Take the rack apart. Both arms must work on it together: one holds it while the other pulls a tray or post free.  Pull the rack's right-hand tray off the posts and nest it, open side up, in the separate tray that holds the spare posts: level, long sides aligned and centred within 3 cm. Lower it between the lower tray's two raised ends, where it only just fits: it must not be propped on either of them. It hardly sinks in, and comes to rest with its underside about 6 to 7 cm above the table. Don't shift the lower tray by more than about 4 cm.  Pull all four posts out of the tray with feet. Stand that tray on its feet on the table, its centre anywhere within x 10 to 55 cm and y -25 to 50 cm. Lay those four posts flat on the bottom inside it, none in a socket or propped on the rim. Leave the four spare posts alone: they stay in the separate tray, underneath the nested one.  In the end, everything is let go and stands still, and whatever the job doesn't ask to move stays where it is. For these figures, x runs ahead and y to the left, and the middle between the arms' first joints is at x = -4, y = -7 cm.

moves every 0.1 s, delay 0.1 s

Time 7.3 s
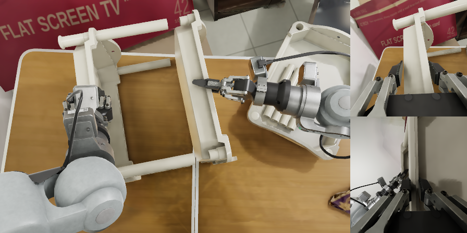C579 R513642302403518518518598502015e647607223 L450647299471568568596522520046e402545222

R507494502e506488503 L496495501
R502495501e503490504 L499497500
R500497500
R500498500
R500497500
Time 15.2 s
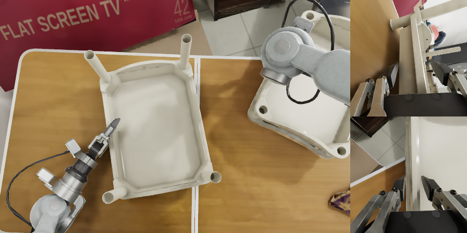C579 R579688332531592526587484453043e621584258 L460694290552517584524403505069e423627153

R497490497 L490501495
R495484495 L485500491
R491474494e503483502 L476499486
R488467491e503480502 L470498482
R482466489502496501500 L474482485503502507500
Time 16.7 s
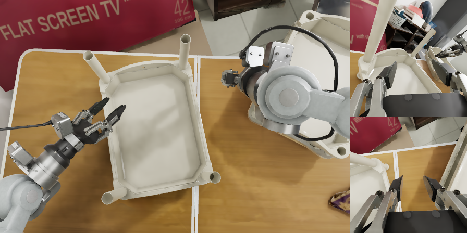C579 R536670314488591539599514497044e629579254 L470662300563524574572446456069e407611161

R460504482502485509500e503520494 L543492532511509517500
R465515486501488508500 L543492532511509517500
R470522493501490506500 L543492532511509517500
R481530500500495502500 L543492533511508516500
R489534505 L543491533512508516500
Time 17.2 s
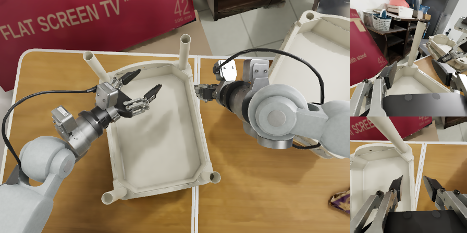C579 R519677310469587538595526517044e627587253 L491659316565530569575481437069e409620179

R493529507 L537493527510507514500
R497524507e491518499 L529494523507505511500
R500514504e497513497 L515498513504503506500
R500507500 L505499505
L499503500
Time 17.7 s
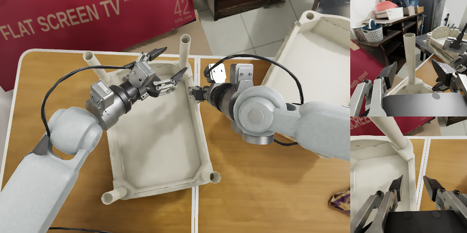C579 R517686313470587538595526516044e623593254 L503656324566533567571500430069e413625191

L499502500
L499502500
hold
hold
hold
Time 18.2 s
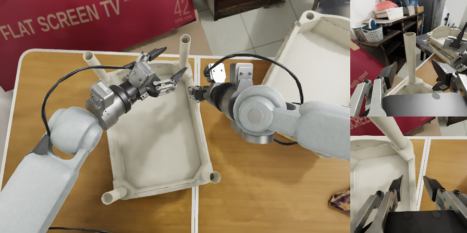C579 R517686313470588538595526516044e622593254 L503656324566533567571501430069e414625192

R496508503500499500500 L505505508500499500477
R493516507 L511509516500498500477
R493522509499499500500 L515508518500498499483
R494524509 L513506516500499500495
R497518508 L509504511
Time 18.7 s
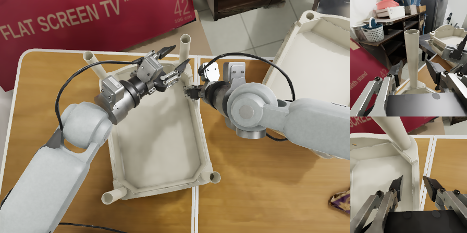C579 R513693316468587537595527518044e618596255 L508660330564533569573501432047e418629196

R499513504 L507502508
R500507502 L504501504
R501504500 L502500502
hold
hold
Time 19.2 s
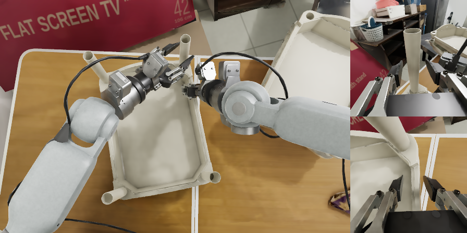C579 R513696317469588537595526518044e616598256 L509661332564533569573501432047e420630198

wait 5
R500500500500499500460 L500499500500500500460
R500500500500499500460 L500499500500500500460
R501500501500500500467 L500499500500500500465
R499499500500500500484 L500499500500500499477
R502503498500500500484 L500497500500500499477
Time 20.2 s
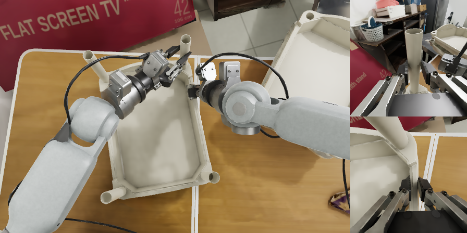C579 R513697317469588537595526518016e616598256 L509661332564533569573501432024e420630198

R504508496500500500484 L500495500500500500477
R505511495 L501492501
R507514494 L502489501
R508513494 L503486501
R508512494 L503483502
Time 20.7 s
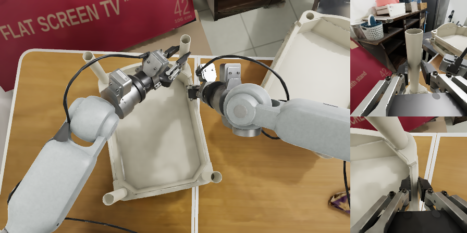C579 R512697317467587538594527519016e616598255 L509661332563536569573500432024e420630199

R508512494 L503480503
R508512494 L503478504502501498490
R508512494 L503476504503501498490
R506511494 L500486501
R505508496 L499487500
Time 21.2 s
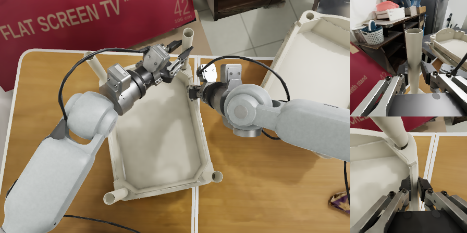C579 R513697317468587538594527519016e617598255 L510654332565533568572500431024e419629200

R503504497 L498483501
R501501499 L498481501
R499498500 L498482501
R498497500 L499486501
R499497500 L498490501
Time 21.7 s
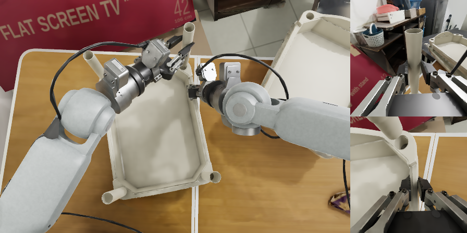C579 R513697317469588537595526518016e616598256 L510647332565533569572500431024e418628200

R498498501 L498494501
R498498501 L498497502
R498498501e501504498 L498498501
R499498500e501504498 L498499501
hold
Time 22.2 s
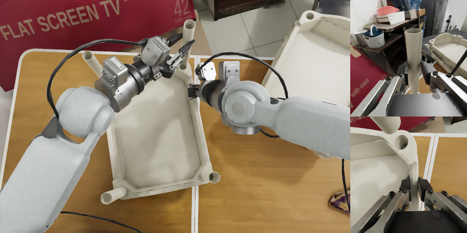C579 R513697317469588537595525518016e616598256 L510645333565533569572501431024e417627200

L498500501
hold
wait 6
L493506484503511511490
L487513469506521523490
L481517465508524528490
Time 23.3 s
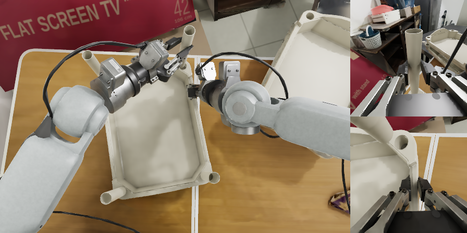C579 R513696317469588537595526518016e616599255 L507648327568541561561515422024e413621201

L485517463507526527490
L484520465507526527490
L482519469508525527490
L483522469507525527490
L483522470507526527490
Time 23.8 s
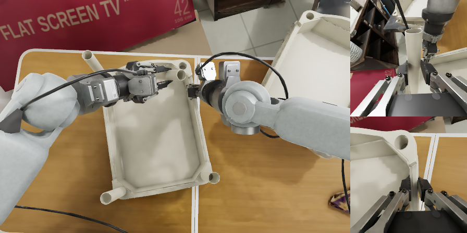C579 R513696317469588537595526518016e616599255 L498659309563568537505544410022e402605205

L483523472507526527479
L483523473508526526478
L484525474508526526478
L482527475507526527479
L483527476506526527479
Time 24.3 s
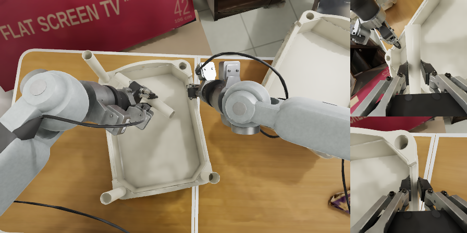C579 R513696317469588537595526518016e616599255 L486673296537590524444542429023e401600209

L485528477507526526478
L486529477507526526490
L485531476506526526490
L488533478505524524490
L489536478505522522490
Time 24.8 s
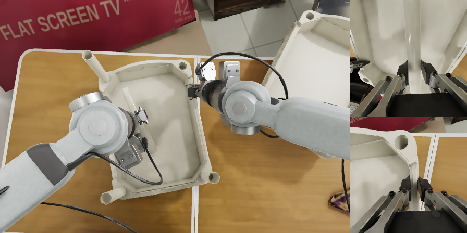C579 R513696317469588537595526518016e616599255 L475687288502596529406512468023e403602212

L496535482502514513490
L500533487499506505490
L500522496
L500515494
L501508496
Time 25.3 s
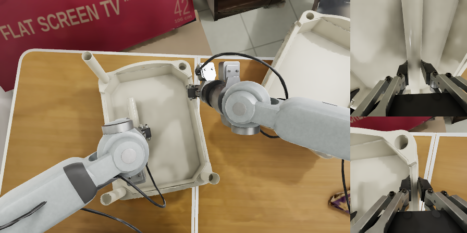C579 R513696317469588536595526519016e616599255 L473699284494595531402501480023e405606212

L501504497e500497503
L501503497e499497503
L500502498
L500501498
L500501498
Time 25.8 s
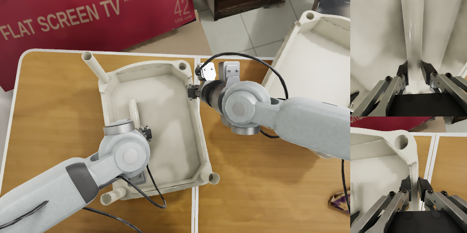C579 R513696317469588536595526519016e616599255 L473700283495595531402501480023e405605213

hold
hold
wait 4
R500501500500500500529 L500500501500500500520
R500501500500500500529 L500500501500500500520
R500500499500500500525 L500498500500500500517
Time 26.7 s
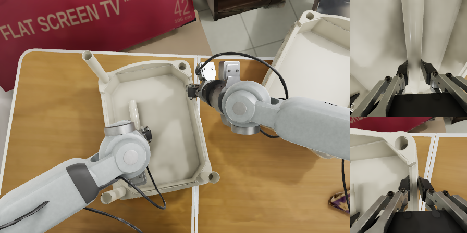C579 R513696317469588537595526518037e616599255 L473700283494595531402501480037e405605213

R500501497500500500508 L500497500500500500505
R501501492499500501500 L501490497
R503501487 L502483495
R504502479497499501500 L508469491498496495500
R503502472495498502500 L513459486496491490500
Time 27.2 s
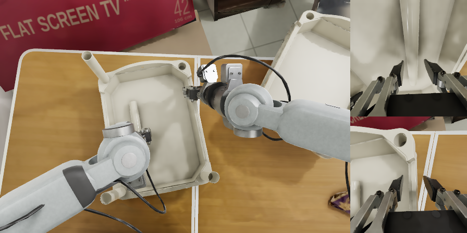C579 R513696314468588536594527518044e619599254 L474695279496596527402502478042e403602211

R505502469495498502500 L519456487494484483500
R505502467495497501500 L525461484491478477500e486476487
R504502467495497501500e515508488 L524465486490475475500e485475482
R505503467495498501500e515509487 L523468486490475476500
R504502468495498502500 L523471485490475476500
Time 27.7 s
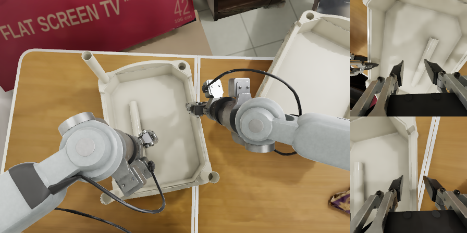C579 R516696300464589528593532518044e626599250 L487676269526595514425529440042e397591204

R504501468495498502500 L523474483489476476500
R504501469495498502500 L521476482489476476500
R504502467495498502500 L522478482488476476500
R505502467495498502500 L522481479488476476500
R505502467494498502500e513507486 L522483479488476476500
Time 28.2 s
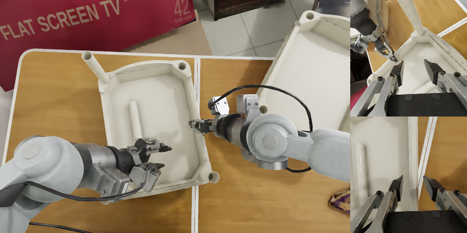C579 R519696286460589521591536518044e632600244 L501662261561577516476537410042e392577191

R504502468494498501500e512508485 L522485476487476476500
R504502468495498501500 L523487475486476476500
R504501468495497502500 L524488474486477476500
R505501468495497502500 L524489474486477476500
R504502472496498501500 L520491477488480479500
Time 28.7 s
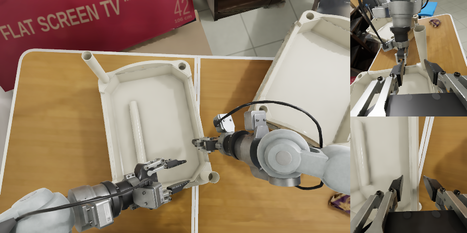C579 R521696273457589513590540517044e638602239 L512653252580550533531514406042e390565184

R503502475496498501500 L517494479490484483500
R502501484497499501500 L510498488494492491500
R501502492 L505500493497498497500
R500502494
R500502495
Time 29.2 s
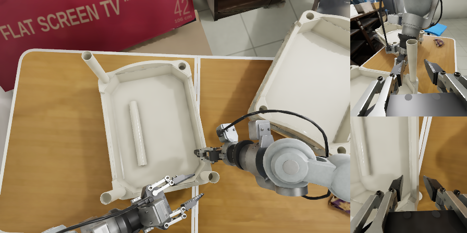C579 R522696268456589510589542516044e640602236 L516651247582541541544501410042e390565185

R500502495
R500502496
R500501496
R500500498
hold
hold
